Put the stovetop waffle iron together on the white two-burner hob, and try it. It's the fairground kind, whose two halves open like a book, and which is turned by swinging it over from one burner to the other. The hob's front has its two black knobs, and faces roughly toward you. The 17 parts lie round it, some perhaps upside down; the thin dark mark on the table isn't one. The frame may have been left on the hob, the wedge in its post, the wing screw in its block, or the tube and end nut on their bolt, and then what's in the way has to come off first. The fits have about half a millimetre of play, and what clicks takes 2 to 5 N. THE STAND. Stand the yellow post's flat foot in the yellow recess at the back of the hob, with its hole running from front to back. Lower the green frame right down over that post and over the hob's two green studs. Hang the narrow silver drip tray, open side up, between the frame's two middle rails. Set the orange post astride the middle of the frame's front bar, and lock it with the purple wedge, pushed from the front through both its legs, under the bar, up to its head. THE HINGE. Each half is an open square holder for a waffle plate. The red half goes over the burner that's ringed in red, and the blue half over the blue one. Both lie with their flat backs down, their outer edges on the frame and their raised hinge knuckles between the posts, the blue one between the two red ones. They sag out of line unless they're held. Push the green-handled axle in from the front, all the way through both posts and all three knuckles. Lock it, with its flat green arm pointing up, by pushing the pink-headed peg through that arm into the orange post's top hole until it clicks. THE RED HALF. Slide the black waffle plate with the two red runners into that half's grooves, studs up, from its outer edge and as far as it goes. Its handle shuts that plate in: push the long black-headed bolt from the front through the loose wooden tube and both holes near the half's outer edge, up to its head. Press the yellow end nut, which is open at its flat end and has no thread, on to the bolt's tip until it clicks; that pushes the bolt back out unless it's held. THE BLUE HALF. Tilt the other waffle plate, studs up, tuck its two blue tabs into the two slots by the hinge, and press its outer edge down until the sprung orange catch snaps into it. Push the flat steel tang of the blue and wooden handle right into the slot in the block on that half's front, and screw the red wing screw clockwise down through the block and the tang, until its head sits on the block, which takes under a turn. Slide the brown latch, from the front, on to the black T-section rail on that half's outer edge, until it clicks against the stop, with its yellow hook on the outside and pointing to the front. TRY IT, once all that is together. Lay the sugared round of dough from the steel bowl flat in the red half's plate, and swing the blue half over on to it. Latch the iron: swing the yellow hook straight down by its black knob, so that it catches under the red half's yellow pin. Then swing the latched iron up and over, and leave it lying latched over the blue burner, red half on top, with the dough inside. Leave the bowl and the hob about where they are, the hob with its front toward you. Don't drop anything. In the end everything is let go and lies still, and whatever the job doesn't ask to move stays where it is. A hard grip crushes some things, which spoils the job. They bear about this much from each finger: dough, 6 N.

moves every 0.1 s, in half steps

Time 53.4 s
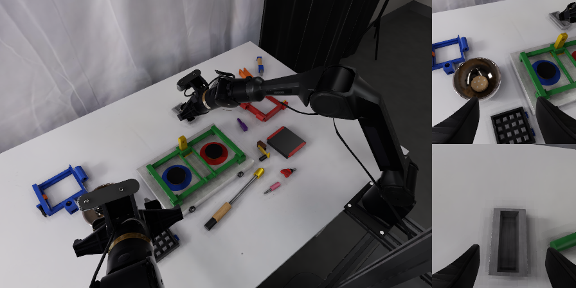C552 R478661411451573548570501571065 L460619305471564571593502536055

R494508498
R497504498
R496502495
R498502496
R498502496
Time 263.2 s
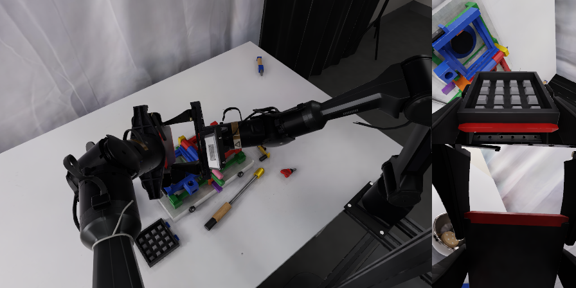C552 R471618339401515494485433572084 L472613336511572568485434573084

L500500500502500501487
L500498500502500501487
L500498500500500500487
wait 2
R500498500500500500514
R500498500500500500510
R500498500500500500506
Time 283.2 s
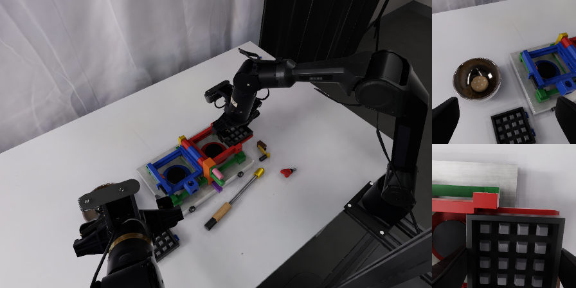C552 R511657382489599512577501564084 L460619305471564571593503536093

R548486539508500493490
R544486535508502493490
R534486528506500495490
R529486522505500494490
R529486522505500494490
R529486522505500494490
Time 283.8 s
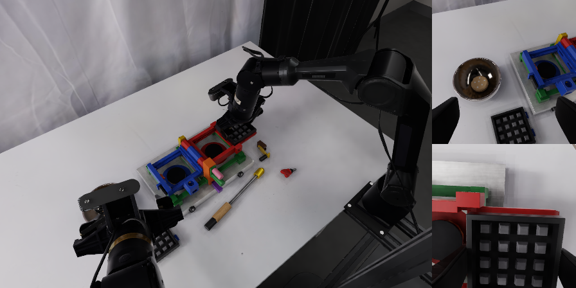C552 R514656384490599513577499564084 L460619305471564571593503536093

R529486522505500494490
R524488518504502495490
R516490509
R507494500
R502496497
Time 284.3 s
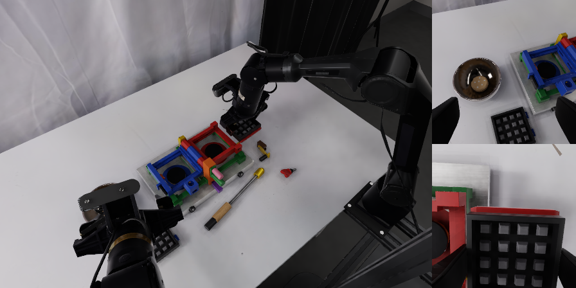C552 R517655387492598515577496563084 L460619305471564571593503536093

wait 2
R495500494
R490502490
R490502490
R492502491
R494502495
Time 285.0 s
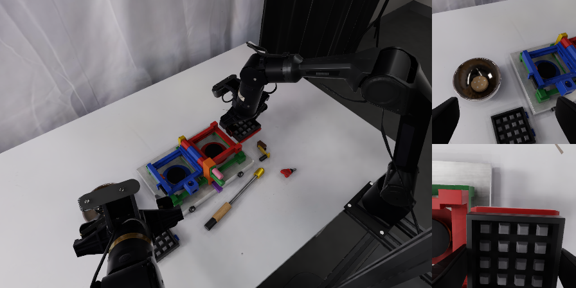C552 R517655386492599515577496563084 L460619305471564571593503536093

R495500496
R495502496
R495502496
R496500499
hold
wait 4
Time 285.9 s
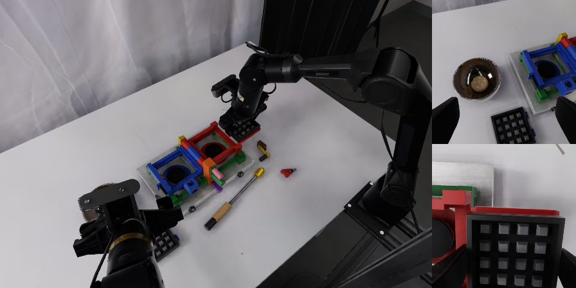C552 R517655386492599515577496563084 L460619305471564571593503536093

hold
hold
R503504502
R505504506
R504504505
R503504502
R503504502
hold
R503502502
R503502502
R502502501
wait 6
R494502498
R488502493499498502490
R486504492
R483504490
R481502488
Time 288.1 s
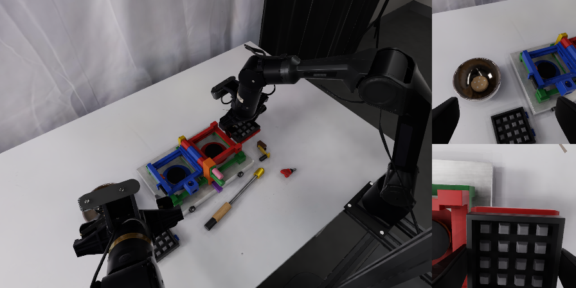C552 R517656386493599515577496564084 L460619305471564571593503536093

R481502488
R481500488
R480500490499502504490
R478500486
R475500484
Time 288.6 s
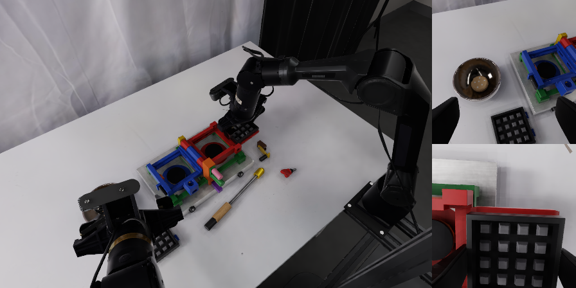C552 R516657385493599515577496564084 L460619305471564571593503536093

R474500481498500506490
R471500478496500505490
R470500477496500505490
R466500475495500506490
R466502472495500506490
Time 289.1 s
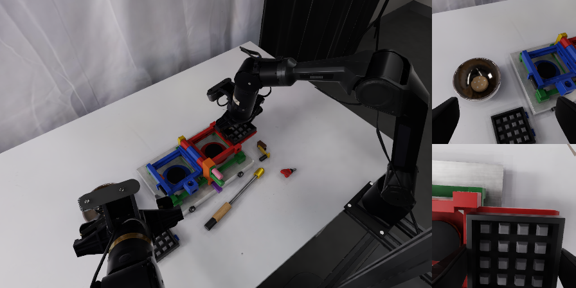C552 R514656385492599515576496564084 L460619305471564571593503536093

R469504474496502505490
R479504482
R485502486
R490502490
R490502490
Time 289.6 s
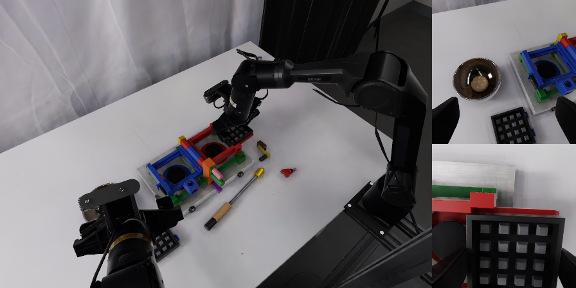C552 R511656382491599514577498564084 L460619305471564571593503536093

R490502490
R490502490
R492502491
R495502494
R495502494
R495502496
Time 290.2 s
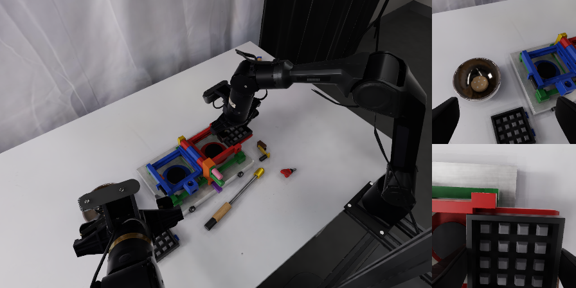C552 R511656382491599514577498564084 L460619305471564571593503536093

R495502496
R497502498
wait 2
R506500505
R513496512502500501490
R518496516
R524494521
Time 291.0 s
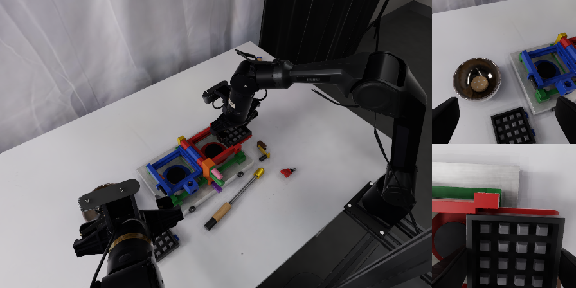C552 R510657382490599513577500564084 L460619305471564571593503536093

R529494524504500498490
R532492527505500496490
R532492524505500496490
R537490528505500496490
R539490532506500495490
